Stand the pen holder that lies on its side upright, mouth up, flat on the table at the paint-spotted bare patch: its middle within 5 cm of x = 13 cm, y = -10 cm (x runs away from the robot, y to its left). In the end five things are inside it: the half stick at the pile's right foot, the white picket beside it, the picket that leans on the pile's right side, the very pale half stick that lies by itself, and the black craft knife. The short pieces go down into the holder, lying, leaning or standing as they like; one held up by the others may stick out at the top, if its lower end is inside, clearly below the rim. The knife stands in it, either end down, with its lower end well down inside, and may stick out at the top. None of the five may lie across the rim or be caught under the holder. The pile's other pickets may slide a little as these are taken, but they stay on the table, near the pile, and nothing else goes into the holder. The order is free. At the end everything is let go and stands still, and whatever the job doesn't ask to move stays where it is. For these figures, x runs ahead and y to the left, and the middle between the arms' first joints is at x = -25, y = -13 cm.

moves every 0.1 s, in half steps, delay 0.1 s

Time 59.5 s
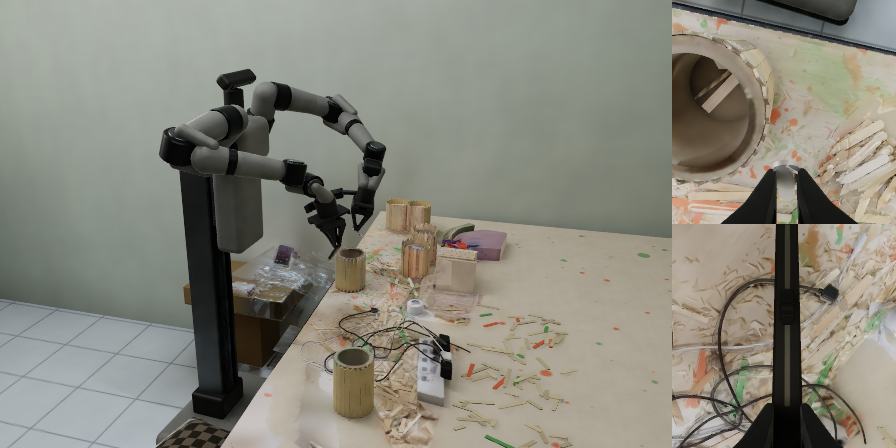C520 R501658640523597509584476548011e405582615 L516670707478598501505500600009e497589783

hold
hold
hold
hold
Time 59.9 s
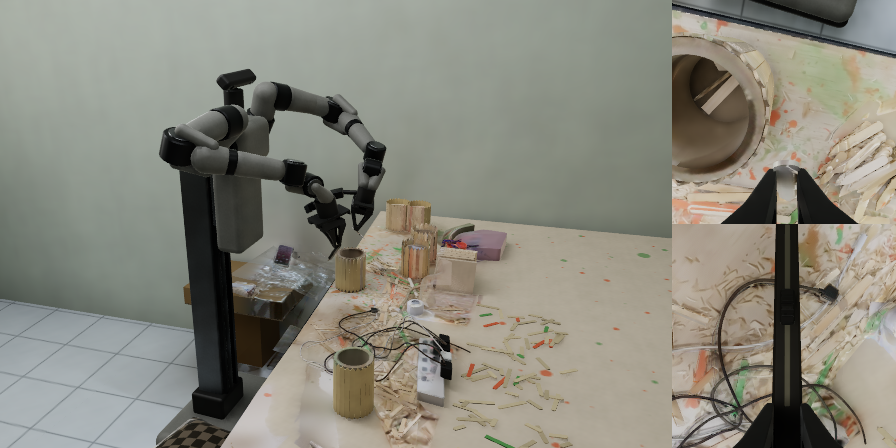C520 R501658640523597509584476548011e405582615 L516670707477597501505500600009e497589783

L494502489
L486504477
L471510458
L461512444
L467510459
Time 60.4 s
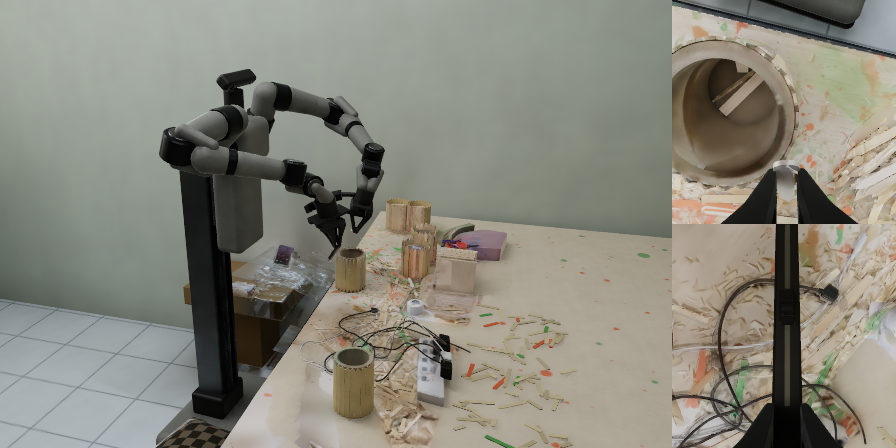C520 R501658640523597509584476548011e405582615 L513671701477597501503500600009e498590780

L476520470
L481536473
L483558480
L488562487
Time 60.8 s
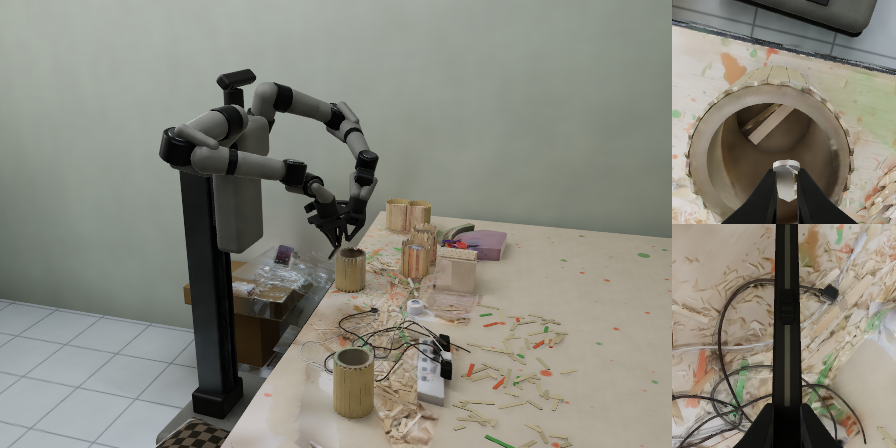C520 R501658640523597509584476548011e405582615 L508676694477597501505500600009e500594775

L498548496
L501538499
L503534497
L497532497
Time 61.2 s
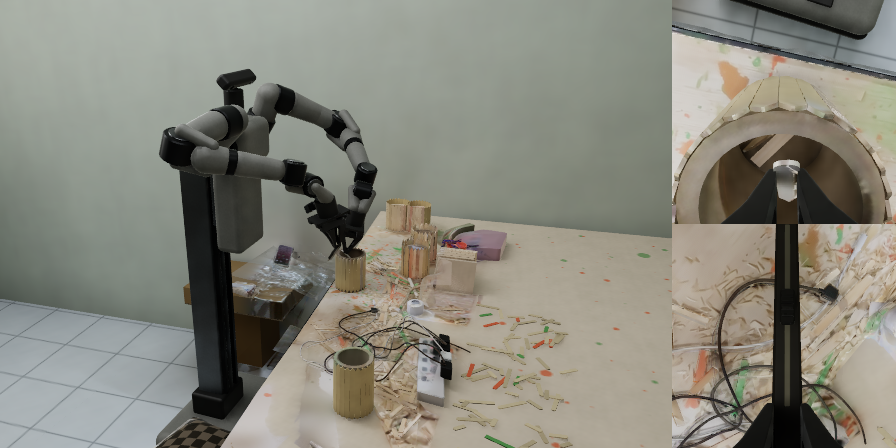C520 R501658640523597509584476548011e405582615 L508685693476597502505500600009e501600773

L497528500
L501522499
L501514499
L500512497
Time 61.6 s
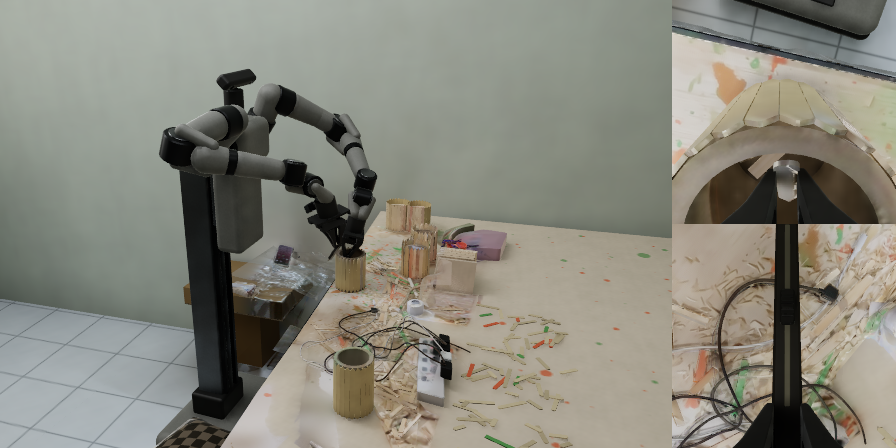C520 R501658640523597509584476548011e405582615 L507690693476597502504499600009e501603772

L501512499
L501514501
L500514500
L500512500
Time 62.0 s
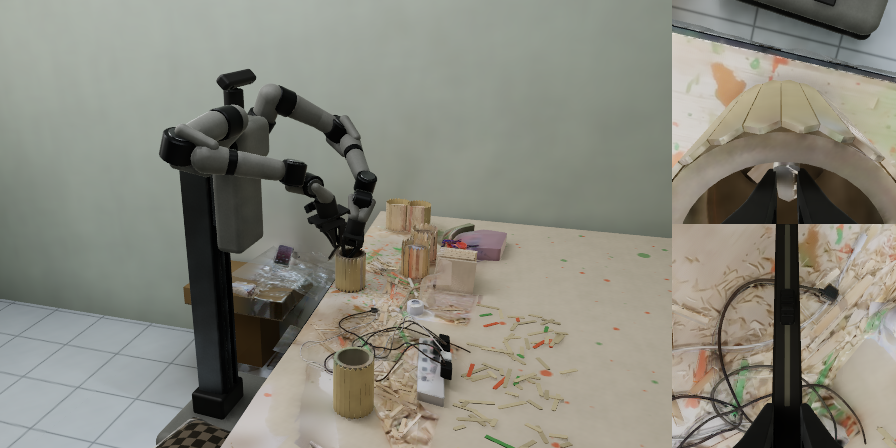C520 R501658640523597509584476548011e405582615 L508691693476597502504499600009e501604771

L499510499499500499510
L500508500499500499510
L500506500499502499507
L500506500
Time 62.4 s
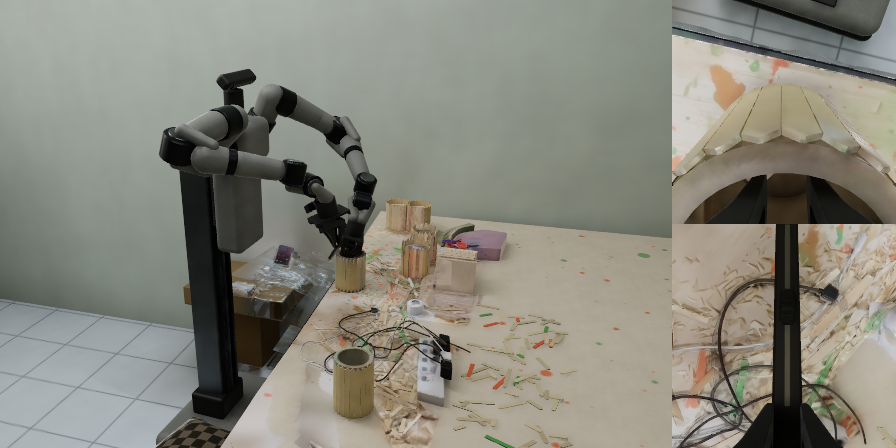C520 R501658640523597509584476548011e405582615 L507693693476597501504500600017e501604771

L501504499
hold
hold
hold
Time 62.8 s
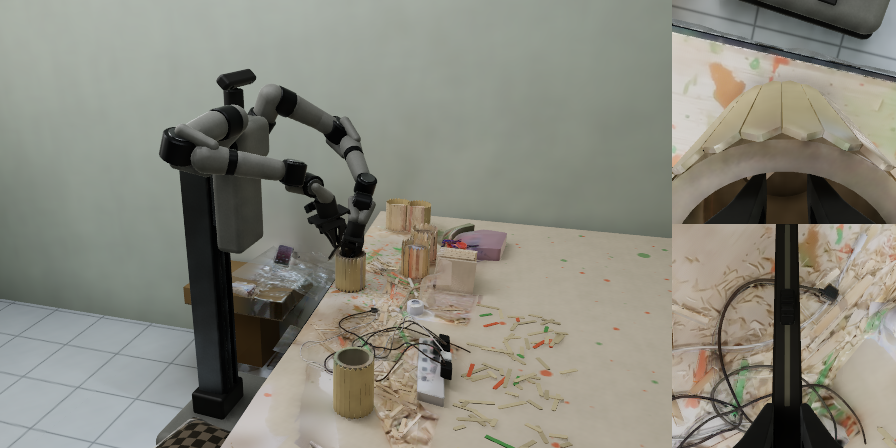C520 R501658640523597509584476548011e405582615 L508693693477597501504500600017e501604771

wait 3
L500478500
L500454500
L522426496500500506500
L551414500503498508500
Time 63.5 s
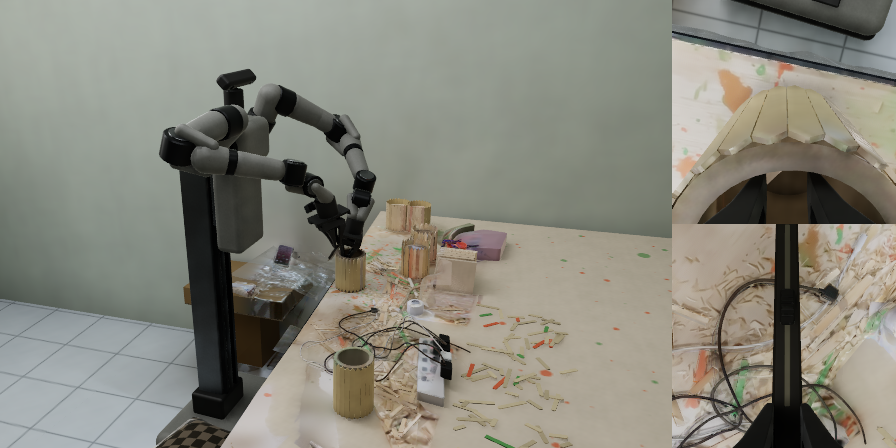C520 R501658640523597509584476548011e405582615 L507689692475597501506501600017e501602771

L564430501502496507500
L550454501502500507500
L524480500
L503492497
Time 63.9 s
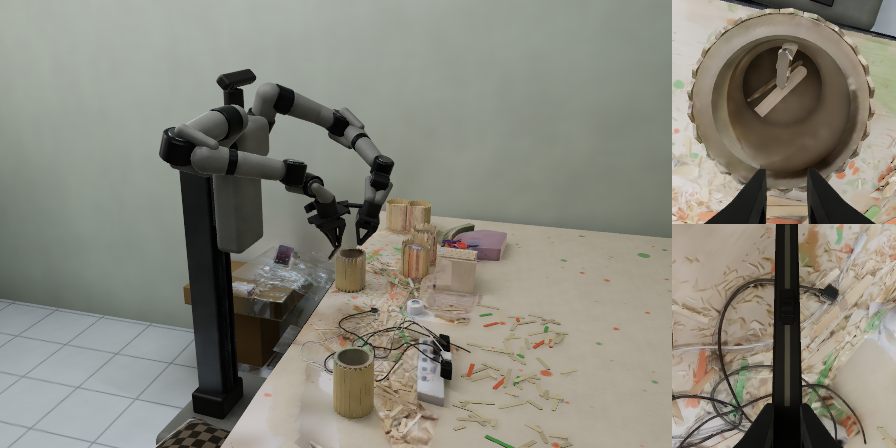C520 R501658640523597509584476548011e405582615 L518677693471596501504500600017e502598770

L494494497
L496496499
L497496500
L497496500
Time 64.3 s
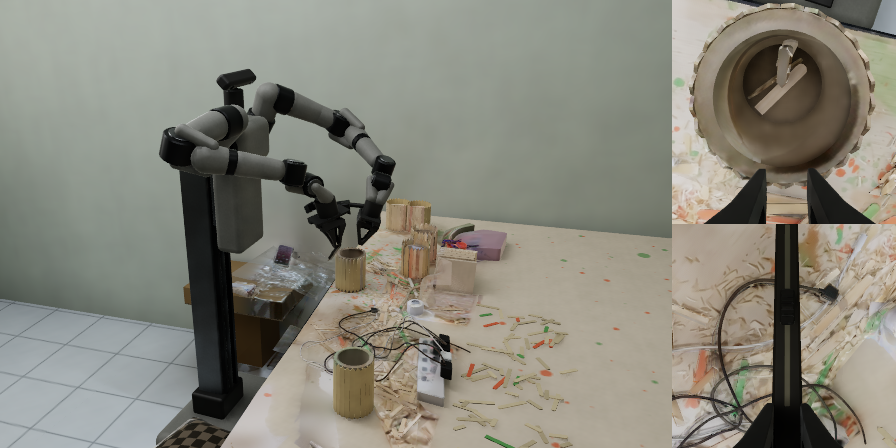C520 R501658640523597509584476548011e405582615 L519676693471596501504500600017e502598770

hold
hold
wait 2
R504498514493496496490 L505492512
R509496529487492494490 L509486526
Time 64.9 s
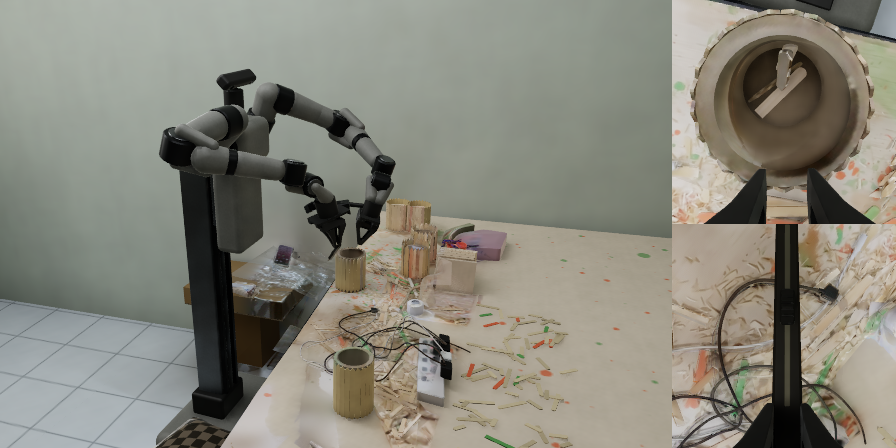C520 R501658640524597507584476548011e406582615 L518676693470595501505500600017e502598770

R512494553482486490490 L518478549
R513492557478484488490 L526472564
R510492549484486491490 L523476555
R511492545484488491490e521502503 L519482557
